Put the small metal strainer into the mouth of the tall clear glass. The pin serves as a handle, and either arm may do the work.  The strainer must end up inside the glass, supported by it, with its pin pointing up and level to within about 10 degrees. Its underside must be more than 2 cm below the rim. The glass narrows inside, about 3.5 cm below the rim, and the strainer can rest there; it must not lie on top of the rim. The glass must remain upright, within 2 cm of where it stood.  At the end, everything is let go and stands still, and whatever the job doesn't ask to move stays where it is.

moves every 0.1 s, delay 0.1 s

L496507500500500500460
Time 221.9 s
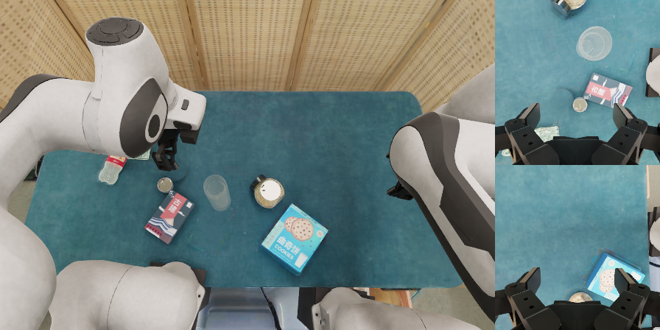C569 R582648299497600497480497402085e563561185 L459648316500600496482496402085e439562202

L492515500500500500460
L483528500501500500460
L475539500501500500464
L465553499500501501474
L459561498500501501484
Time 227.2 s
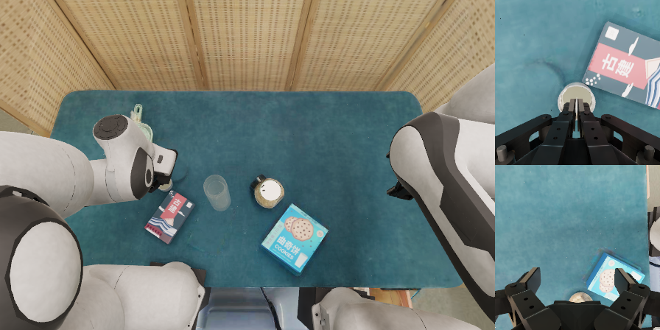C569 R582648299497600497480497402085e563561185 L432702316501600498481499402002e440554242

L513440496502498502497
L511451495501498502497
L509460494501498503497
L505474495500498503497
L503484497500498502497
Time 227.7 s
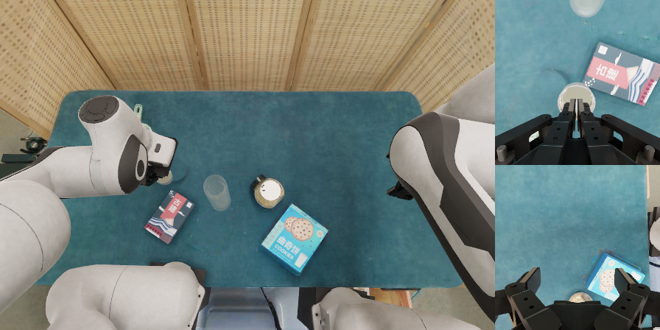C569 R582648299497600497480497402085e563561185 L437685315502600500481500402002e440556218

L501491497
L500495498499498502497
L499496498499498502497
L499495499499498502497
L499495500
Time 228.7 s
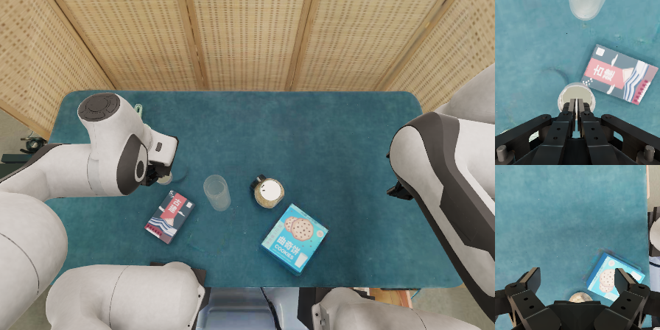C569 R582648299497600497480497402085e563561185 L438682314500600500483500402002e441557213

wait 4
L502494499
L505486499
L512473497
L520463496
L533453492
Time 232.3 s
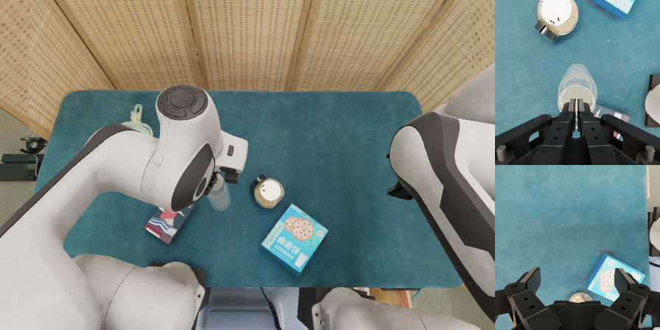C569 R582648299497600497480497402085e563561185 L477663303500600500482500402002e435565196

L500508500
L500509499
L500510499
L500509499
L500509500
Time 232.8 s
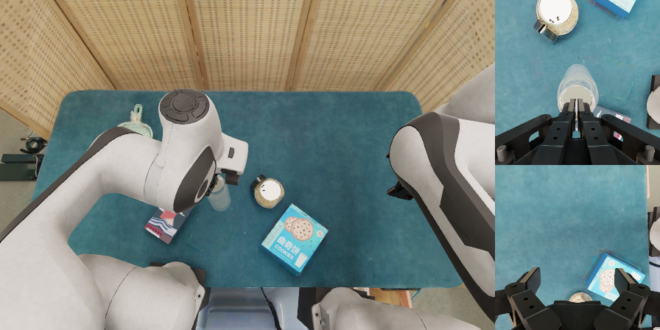C569 R582648299497600497480497402085e563561185 L477666303500600500482500402002e436565197

L500509500
L500509500
L500509500
L500510499
L501509499
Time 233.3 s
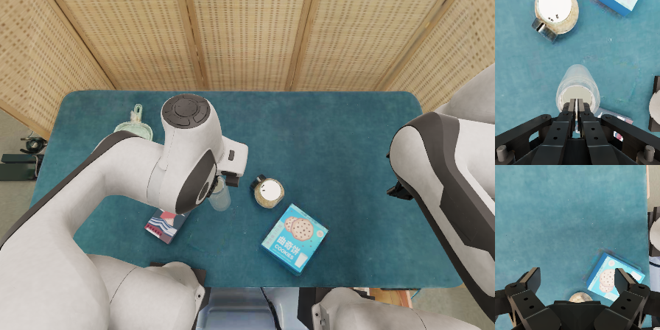C569 R582648299497600497480497402085e563561185 L477669303500600500482500402002e436564198

L501509499
L501509500
L500509500
L500508500
L500507500
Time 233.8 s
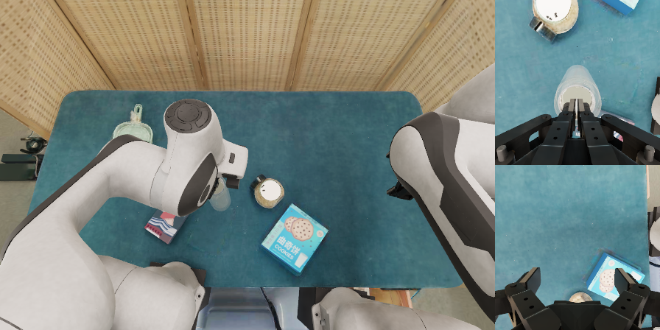C569 R582648299497600497480497402085e563561185 L477672303500600500482500402002e437563200

L501506500
L501506500
L501504500
L500503500
L500503500
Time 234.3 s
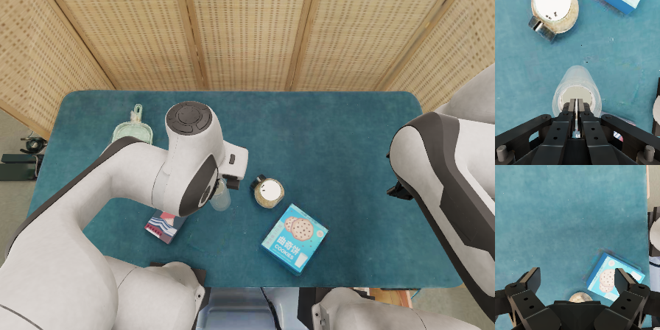C569 R582648299497600497480497402085e563561185 L478673303500600500482500402002e437562201

L500503499
L500503499
L500503499
L500503499
L500503499
L500503499499500500514
L500503499499500500512
L500503499499500500511
hold
L500497501
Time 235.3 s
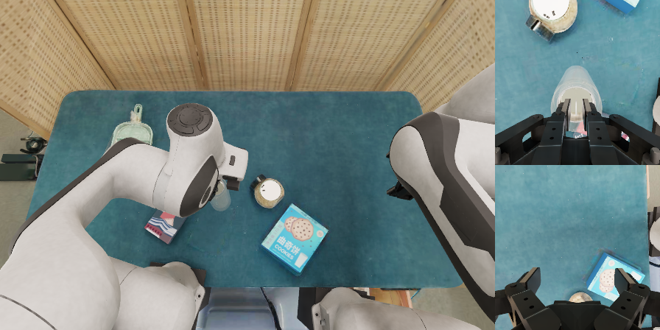C569 R582648299497600497480497402085e563561185 L477675302499600499482499402015e437562202

L501496501
L501495502
L501495502
L500495501
L500496501
L499498499
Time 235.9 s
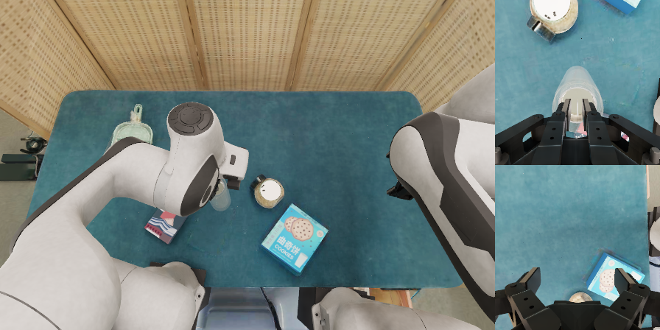C569 R582648299497600497480497402085e563561185 L478675303500600500482500402015e438561203

L499492499
L498487498
L498474498
L498463498
L497454499500500500525
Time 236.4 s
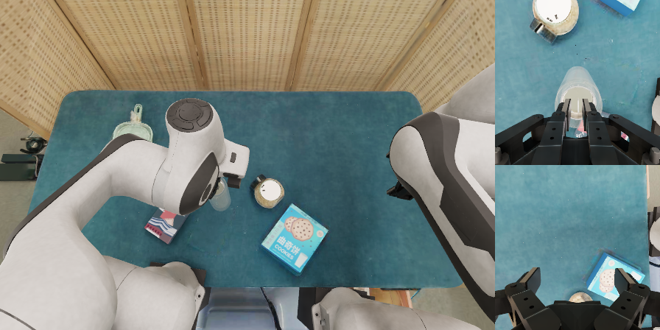C569 R582648299497600497480497402085e563561185 L478671303500600500482500402015e437563200

L496449499500500500525
L494453499500500501540
L493458500500500501540
L491473500500500502540
L490486501500500502539
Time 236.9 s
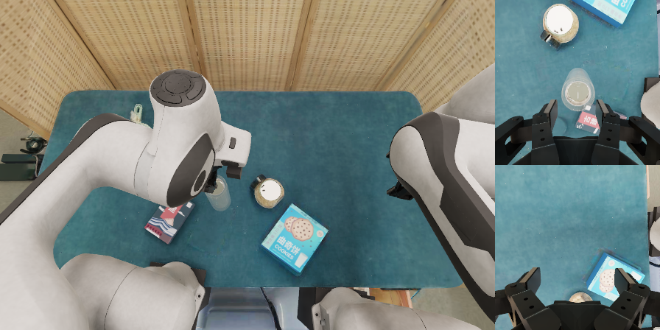C569 R582648299497600497480497402085e563561185 L480654303502600500482501402050e434567193

L489496501499500503530
L489501501499500503520
L489501501499500503511
L489501501499500503500
L491501501
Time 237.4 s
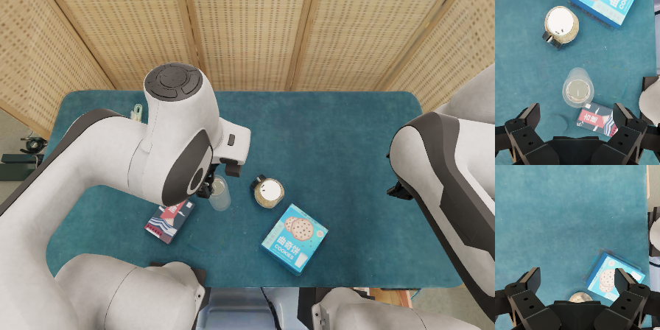C569 R582648299497600497480497402085e563561185 L479651302502600501482501402085e434568192

L494501501
L497500501
hold
hold
hold
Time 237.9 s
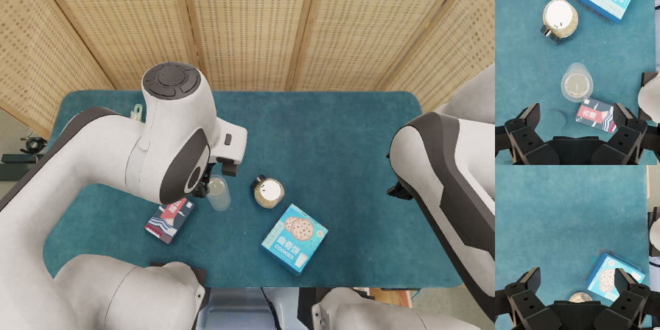C569 R582648299497600497480497402085e563561185 L477652303500600500483500402085e434568192

hold
hold
hold
hold
hold
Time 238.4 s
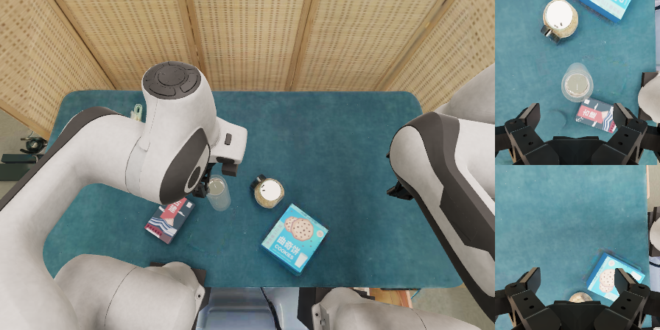C569 R582648299497600497480497402085e563561185 L477651303500600500483500402085e434568192

hold
hold
hold
hold
hold
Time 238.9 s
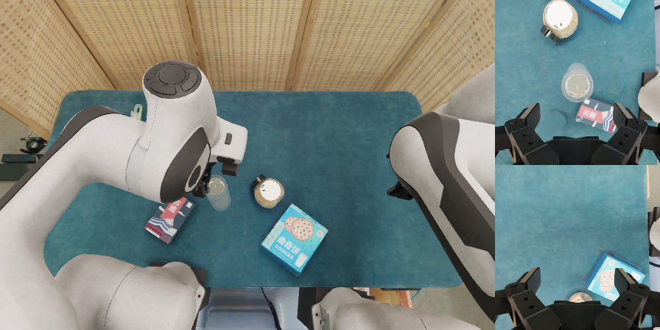C569 R582648299497600497480497402085e563561185 L477652303500600500482500402085e434568192

done
